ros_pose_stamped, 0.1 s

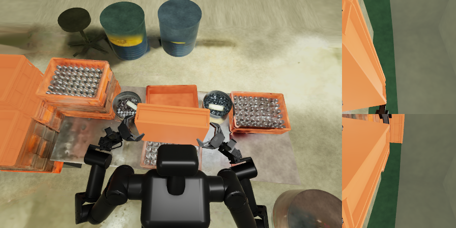R 292 -136 431, 62 78 9, 77 -63 8, 107. L 315 185 430, 51 -86 9, -85 -51 -8, 107. Camera -12 18 1315, 40 1 -92, 3 -100 0
right_pose: {position: {x: 0.2923, y: -0.1363, z: 0.4305}, orientation: {x: -0.595, y: -0.316, z: -0.679, w: 0.291}}
right_gripper: {position: 0.1066}
left_pose: {position: {x: 0.3151, y: 0.1847, z: 0.4303}, orientation: {x: 0.571, y: -0.356, z: 0.656, w: 0.342}}
left_gripper: {position: 0.1066}

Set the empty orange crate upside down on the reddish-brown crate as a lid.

right_pose: {position: {x: 0.2607, y: -0.1301, z: 0.4320}, orientation: {x: -0.590, y: -0.319, z: -0.678, w: 0.299}}
left_pose: {position: {x: 0.2850, y: 0.1750, z: 0.4325}, orientation: {x: 0.561, y: -0.366, z: 0.650, w: 0.358}}
